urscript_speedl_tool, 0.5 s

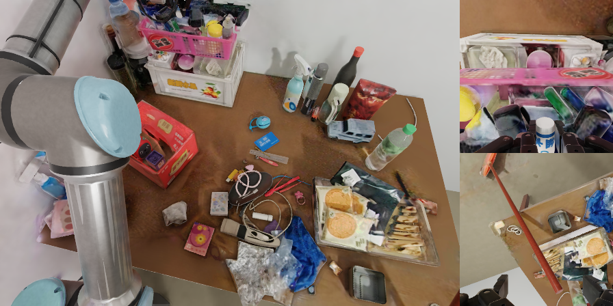R 388 375 -105, 28 88 38, -80 -1 61, 87. L -167 463 830, 9 92 39, -98 0 22, 25. Camera 809, 0 86 52, 100 0 0

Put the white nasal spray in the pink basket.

speedl(in_tool([0.000, 0.000, 0.000, 0.00, 0.00, 0.00]), a=5) # right
rq_move(0) # right
speedl(in_tool([0.001, -0.001, 0.009, 0.00, 0.00, 0.00]), a=5) # left
rq_move(254) # left
